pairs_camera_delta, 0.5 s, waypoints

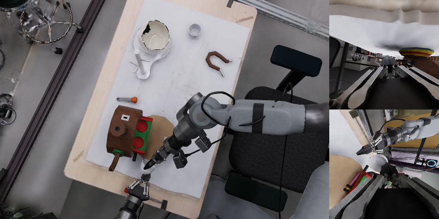R -64 200 833, -65 63 43, -37 23 -90, 5. L -57 235 959, 40 -76 51, -92 -31 25, 0. Camera 1037, 1 -13 -99

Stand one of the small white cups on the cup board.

R: position x=+0 y=-4 z=-1 rotation rx=+5.8 ry=-1.4 rz=-5.5 grip=-5 | L: position x=+8 y=-8 z=+13 rotation rx=+0.7 ry=-7.4 rz=+2.1
